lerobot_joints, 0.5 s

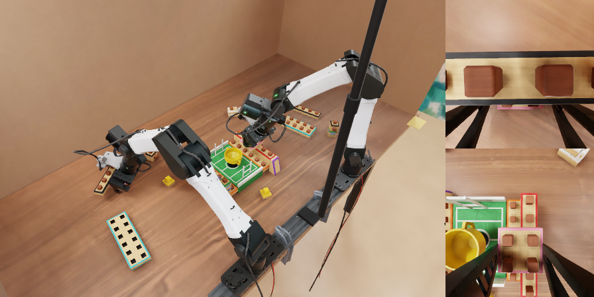R joints 36 96 59 -33 15 34, 316 -71 92, 42 -1 -91, -1 -100 1, 63. L joints 7 138 103 -33 -11 -25, 535 358 17, 34 24 -91, 58 -82 1, 90. Camera -251 601 912, 52 -48 -70, -68 -73 0
{"right_j1.pos": 36.4, "right_j2.pos": 96.3, "right_j3.pos": 59.3, "right_j4.pos": -33.3, "right_j5.pos": 14.8, "right_j6.pos": 33.7, "right_grip.pos": 66, "left_j1.pos": 7.2, "left_j2.pos": 137.8, "left_j3.pos": 103.5, "left_j4.pos": -33.2, "left_j5.pos": -11.4, "left_j6.pos": -24.7, "left_grip.pos": 94}

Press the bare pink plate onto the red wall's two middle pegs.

{"right_j1.pos": 36.3, "right_j2.pos": 97.9, "right_j3.pos": 53.7, "right_j4.pos": -33.3, "right_j5.pos": 12.2, "right_j6.pos": 34.5, "right_grip.pos": 53, "left_j1.pos": 7.2, "left_j2.pos": 137.8, "left_j3.pos": 103.5, "left_j4.pos": -33.2, "left_j5.pos": -11.4, "left_j6.pos": -24.7, "left_grip.pos": 96}
